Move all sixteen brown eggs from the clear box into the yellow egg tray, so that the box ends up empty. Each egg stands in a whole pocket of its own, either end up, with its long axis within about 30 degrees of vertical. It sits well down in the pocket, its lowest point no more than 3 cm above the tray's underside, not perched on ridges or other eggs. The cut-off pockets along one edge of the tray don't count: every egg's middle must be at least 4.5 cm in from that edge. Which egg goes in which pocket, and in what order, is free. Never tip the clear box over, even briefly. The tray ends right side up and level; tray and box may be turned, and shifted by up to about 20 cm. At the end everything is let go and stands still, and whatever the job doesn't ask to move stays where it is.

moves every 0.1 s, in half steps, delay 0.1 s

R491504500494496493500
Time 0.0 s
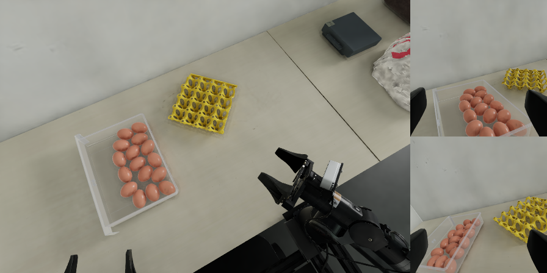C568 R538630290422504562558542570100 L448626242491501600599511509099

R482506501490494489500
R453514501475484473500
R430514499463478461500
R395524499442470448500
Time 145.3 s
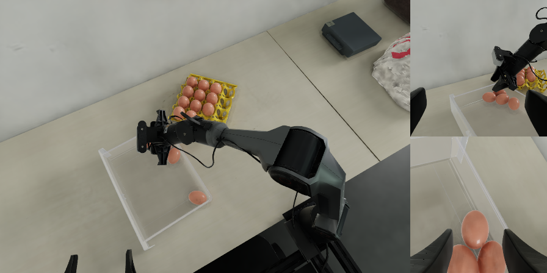C568 R455666319436574518496473596049 L448626242491502600599511509099

R496496500
hold
hold
hold
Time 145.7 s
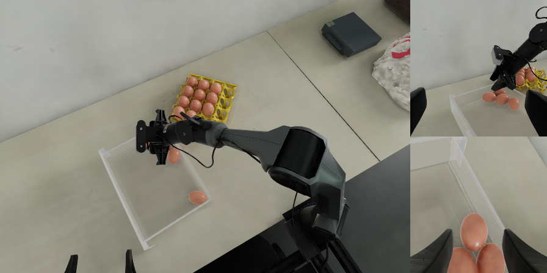C568 R454665319435574518496473596049 L448626242491502600599511509099

hold
R493508501
R485516504500498500500
R478542505500496500500
R476562505501494498500
R482570505501494498500
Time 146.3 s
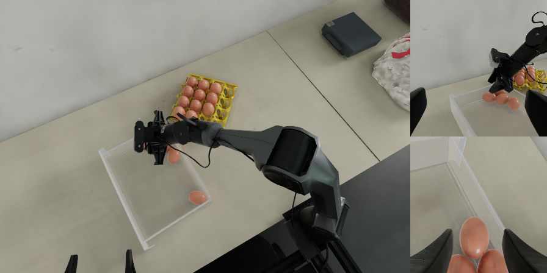C568 R452669319435574518496474596049 L448626242491502600599511509099

R489570504
R494552504
R498536505
R500524504
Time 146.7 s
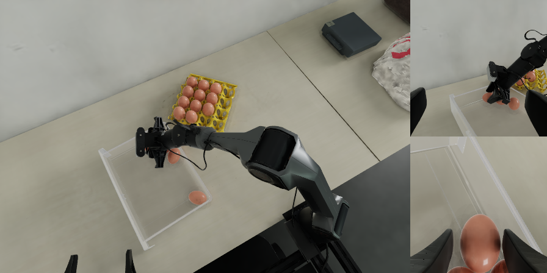C568 R450680320435574516495474596049 L448626242491502600599511509099

R501516503
R502510501
R503504499
hold
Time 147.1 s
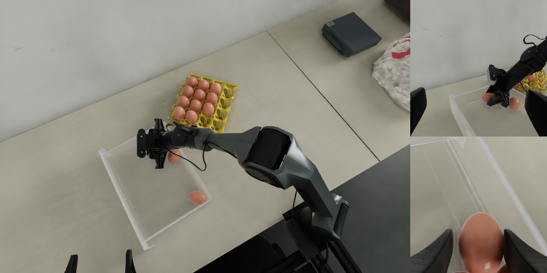C568 R449683320434574516495474596049 L448626242491502600599511509099

hold
hold
hold
hold
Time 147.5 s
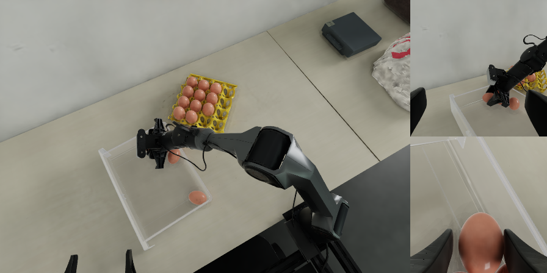C568 R449683320434574517495473596049 L448626242491502600599511509099

hold
hold
hold
hold
hold
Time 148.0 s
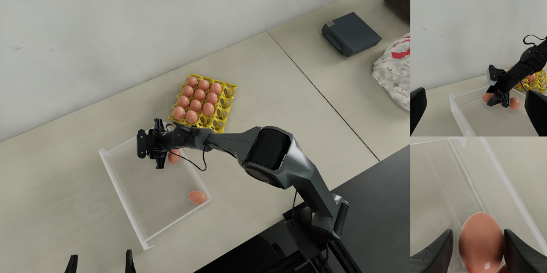C568 R449683320434574516494473596049 L448626242491502600599511509099

hold
hold
R498500499500500500488
R500500500500500500488
R500500500500500500494
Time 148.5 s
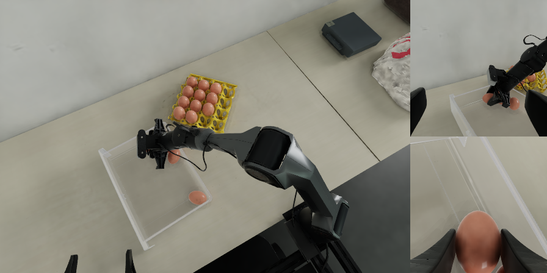C568 R449683320435574516494473596042 L448626242491502600599511509099

R500500500500500500494
R500500500500500500494
R500488500500500500505
R500476500
R497436503493504506500
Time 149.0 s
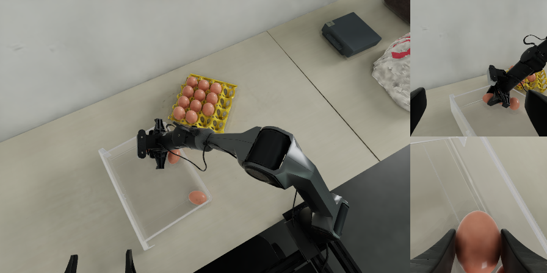C568 R450683320435574516494473596042 L448626242491502600599511509099

R493396506488508512500
R512380536460536521500
R536380571433564527500
R563410599413588527500
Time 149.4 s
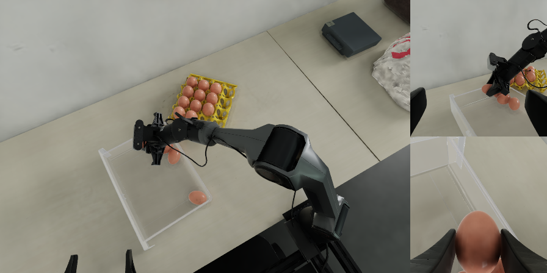C568 R450670321432572512505487599042 L448626242491502600599511509099

R579436606406596523500
R588458601405598521500
R590468593406598519500
R594472588408598520500
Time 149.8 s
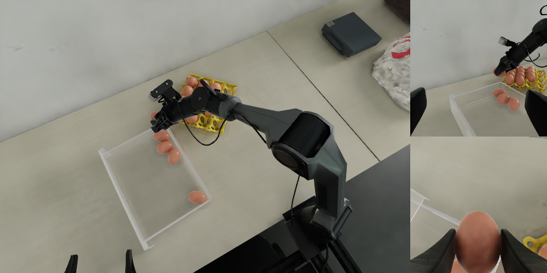C568 R463661337431572513555539574042 L448626242491502600599511509099

R597476586410598521500
R601480583411598523500
R603484577411598523500
R606486572410598525500
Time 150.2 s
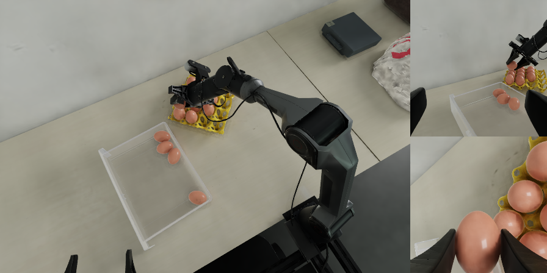C568 R479658351433573515574567506042 L448626242491502600599511509099

R609490565409600527500
R611490561408600529500
R613494555408600529500
R614498549409600531500
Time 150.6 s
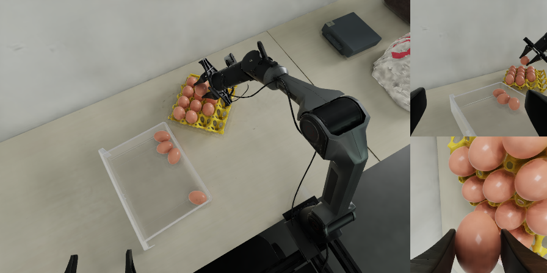C568 R497657363433573518547559435042 L448626242491502600599511509099

R615502546411600532500
R604508536420590532500
R595512528428580529500
R567518517447556520500
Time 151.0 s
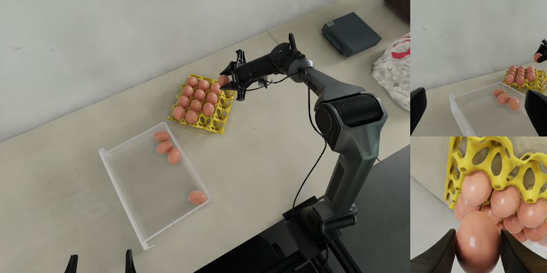C568 R516657371433571521493523403042 L448626242491502600599511509099

R544524509463538514500
R521520503479518508500
R507514499487508505500
R503508499494504504500
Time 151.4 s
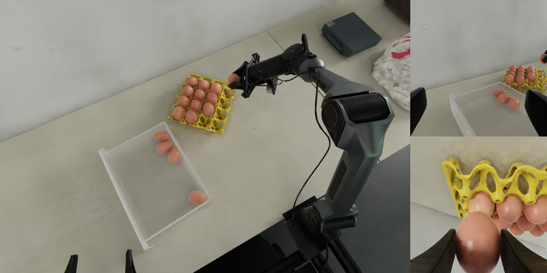C568 R523660373433571522473504404042 L448626242491502600599511509099

R503504499495502502500
R502504501
hold
hold
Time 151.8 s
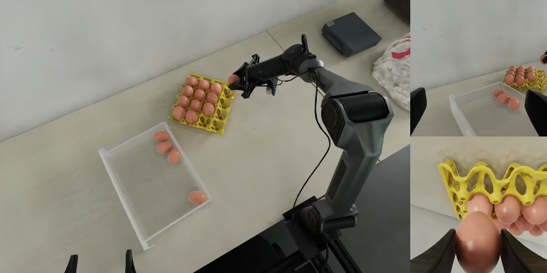C568 R523661372432571521472502404042 L448626242491502600599511509099

hold
R501498503
hold
hold
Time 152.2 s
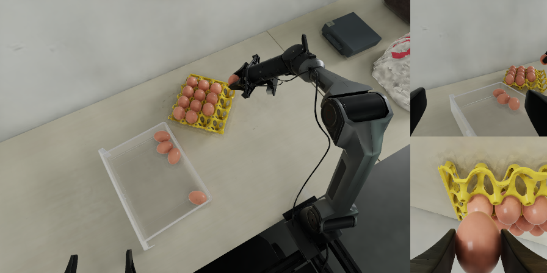C568 R523661373432571521471501404042 L448626242491502600599511509099

hold
R490512502501494503500
R481526503502488505500
R477550503504480506500
R475568502503474508500
R480560500504480506500
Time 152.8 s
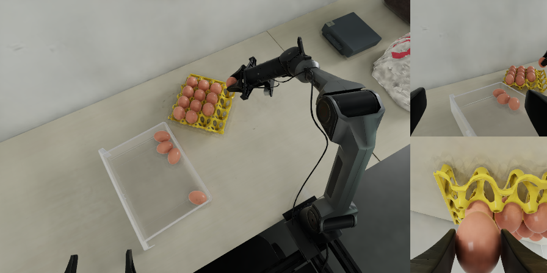C568 R521666373429569516477500403042 L448626242491502600599511509099

R488544497503490503500
R495518498
R497504501
hold
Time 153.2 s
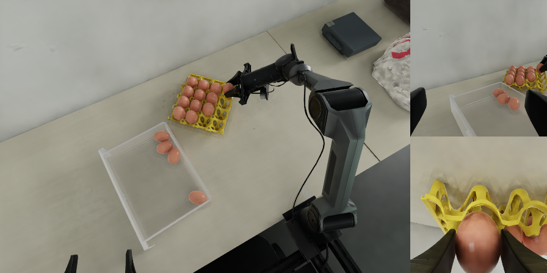C568 R519673373427567512483500401042 L448626242491502600599511509099

R498504499
R498504499
R498504499
R498504499
R499504497
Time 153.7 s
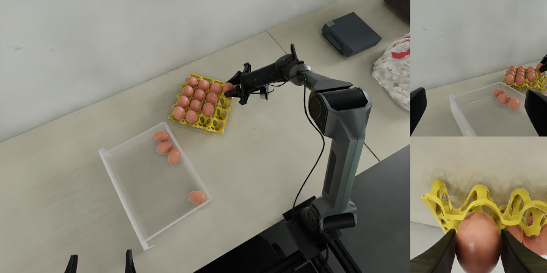C568 R519673373427567513483500401042 L448626242491502600599511509099

hold
hold
hold
hold
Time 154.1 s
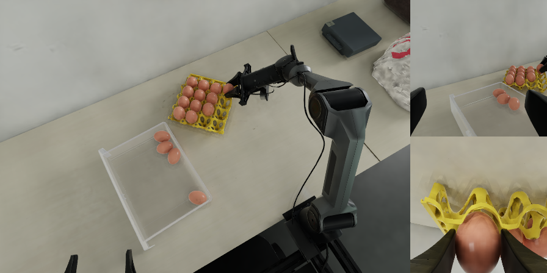C568 R520674373427567513483500401042 L448626242491502600599511509099

hold
R500498500500500500514
R500498500500500500506
hold
hold
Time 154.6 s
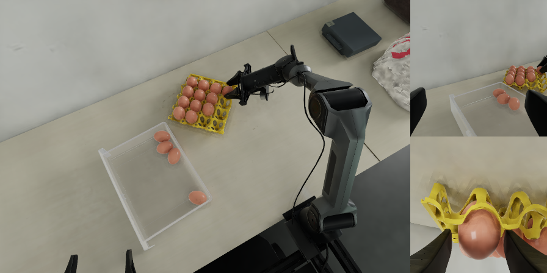C568 R520674373427567513483500401050 L448626242491502600599511509099

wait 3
R500484500
R500468500
R489434491509486495500
R479408478517472488500
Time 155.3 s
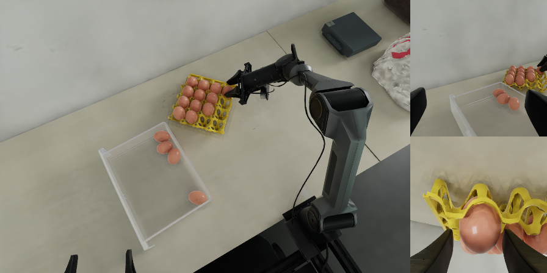C568 R519671373427567513483501401049 L448626242491502600599511509099

R457422450538438475500
R439450426551412466500
R435484416562392460500
R439502416565384459500
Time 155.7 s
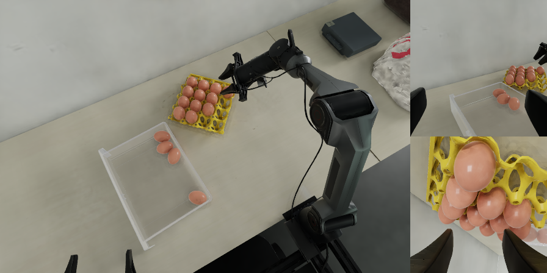C568 R512660366433574504518522404049 L448626242491502600599511509099

R448510422565382463500
R454510427564380465500
R461510432562378469500
R463510435561378471500
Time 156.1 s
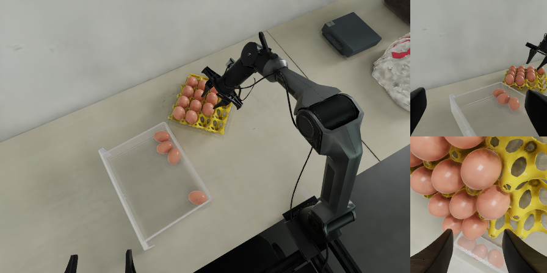C568 R501662351450586492576540449049 L448626242491502600599511509099

R465510441561376473500
R468508444559374472500
R468506448556372473500
R469502451554372474500
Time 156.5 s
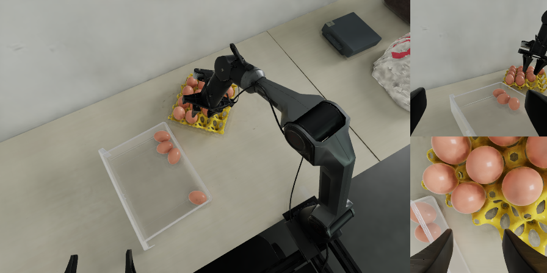C568 R495665339468594492591533524049 L448626242491502600599511509099

R470500456550372472500
R471498458547372473500
R470496460545370472500
R470496460544370470500
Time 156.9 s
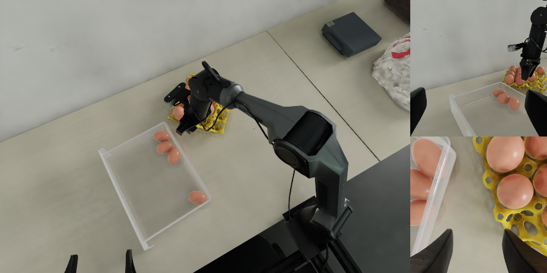C568 R489666330484599500552509585049 L448626242491502600599511509099

R467492461544370470500
R464490462543370467500
R462488463542372466500
R460486462541372463500
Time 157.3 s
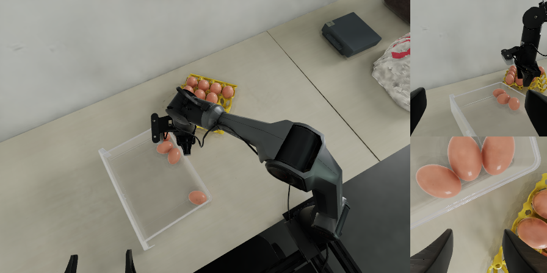C568 R484666322495599514479485597049 L448626242491502600599511509099

R458486461540374461500
R457488459541374457500
R460494462538388460500
R465498466535400461500
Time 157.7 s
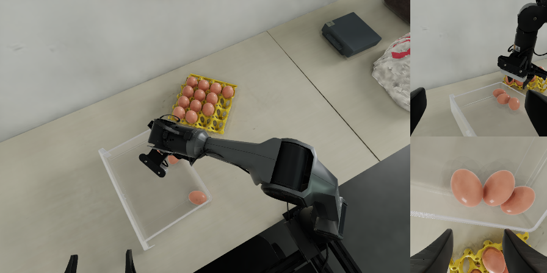C568 R476663314496595531418479554049 L448626242491502600599511509099

R477506479525430469500
R487514490519452478500
R496514500511476485500
R499510506506488492500
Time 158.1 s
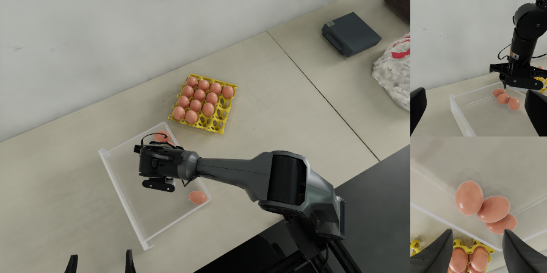C568 R472663309496591541402489516049 L448626242491502600599511509099

R499506506504494495500
R500504509503496497500
R500504509
R500504509
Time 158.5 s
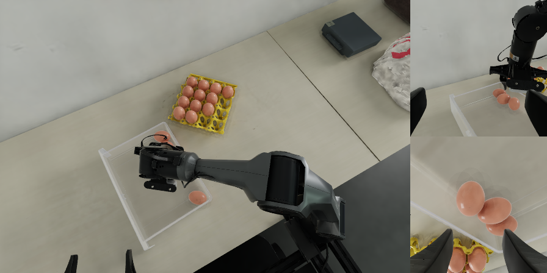C568 R472664309497591541401490513049 L448626242491502600599511509099

R499502506
R498502504
hold
hold
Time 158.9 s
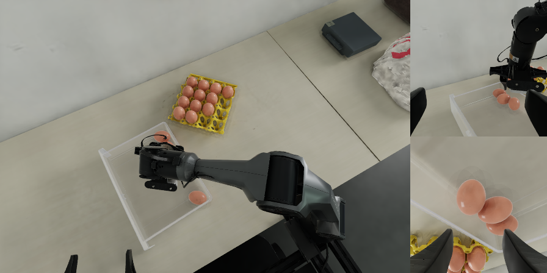C568 R472664310497591542401491512049 L448626242491502600599511509099

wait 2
R498508504506504501500
R499518508512508503500
R500532515529522504500
R501542513543532506500
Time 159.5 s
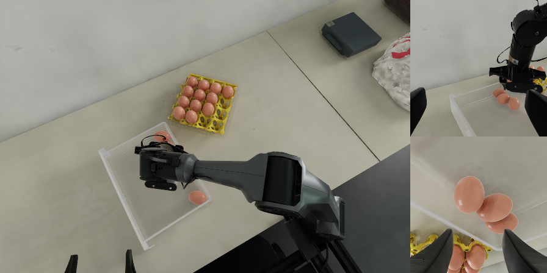C568 R472666311497588547401490513049 L448626242491502600599511509099

R502558510539530507500
R507568508530522507500
R511564509515514505500
R513558510507508503500
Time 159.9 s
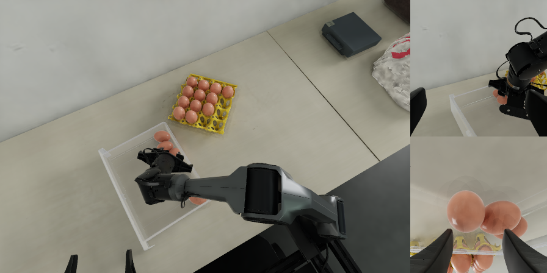C568 R472675312502577564404484522049 L448626242491502600599511509099

R508542506
R507532503
R507518503
R507512503
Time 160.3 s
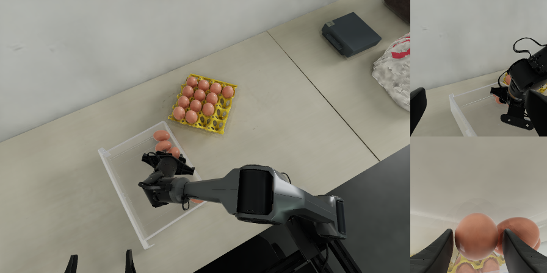C568 R473682313502576565404483523049 L448626242491502600599511509099

R507506503
R507504503
R507504503
R507504503
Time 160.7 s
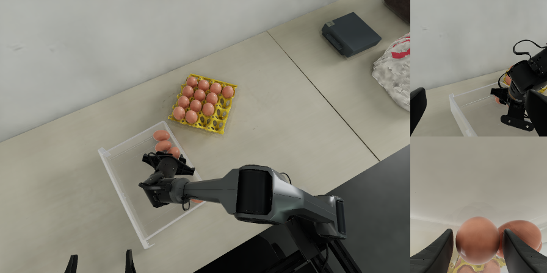C568 R473682313502576565404482523049 L448626242491502600599511509099

R505504502
R505504502
R505502502
R504502502
R504502502
R504502502
R504502502
R504502502
hold
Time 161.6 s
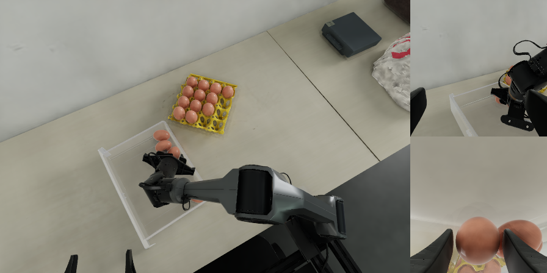C568 R473682313502575566405482524049 L448626242491502600599511509099

hold
hold
hold
R501500498500500500488
R500500500500500500488
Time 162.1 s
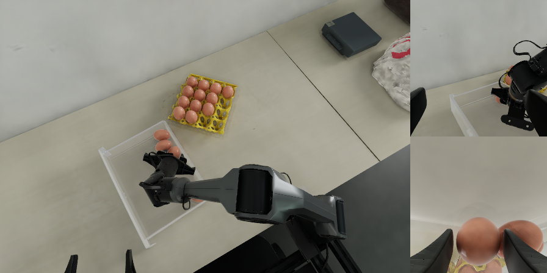C568 R473682313502575566405482524045 L448626242491502600599511509099

R500500500500500500494
R501500498500500500495
R500500500500500500495
R500488500499500502505
R500474500500500504500
R504438502495506515500
R505404504488510527500
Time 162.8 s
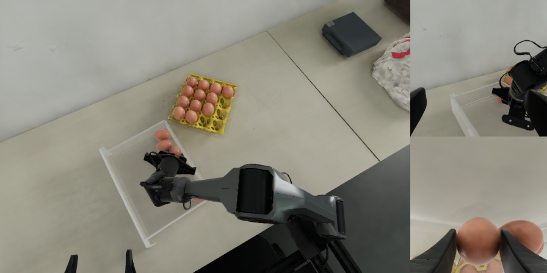C568 R474682313503576565405482525042 L448626242491502600599511509099

R514382517464528552500
R526378529444540571500
R534398537433548581500
R534416537428550586500
